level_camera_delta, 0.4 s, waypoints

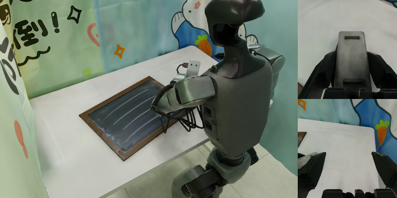R 337 591 956, -63 42 66, 73 2 69, 81. L 205 695 876, 28 58 76, 95 -2 -32, 52. Camera 738, 0 68 74, 100 0 0

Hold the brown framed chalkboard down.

R501498501501501500501 L515509521502508502459
